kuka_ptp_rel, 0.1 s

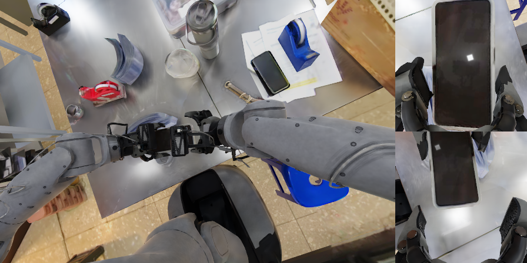R joints -56 9 25 -130 -43 -17 2, 284 -208 179, 36 68 -64, 92 -38 10, 104. L joints 21 -67 -1 -93 41 -33 -31, 307 -111 143, -14 -67 -72, -96 28 -8, 87. Camera 197 -310 682, 16 16 -97, -43 -88 -21

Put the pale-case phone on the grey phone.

R: PTP_REL {A1 0.09, A2 -1.66, A3 0.32, A4 0.51, A5 -0.47, A6 -0.66, A7 0.88}
R: GRIP(105.2)
L: PTP_REL {A1 -0.03, A2 -0.14, A3 -0.05, A4 0.06, A5 -0.12, A6 0.01, A7 -0.11}
L: GRIP(62.1)
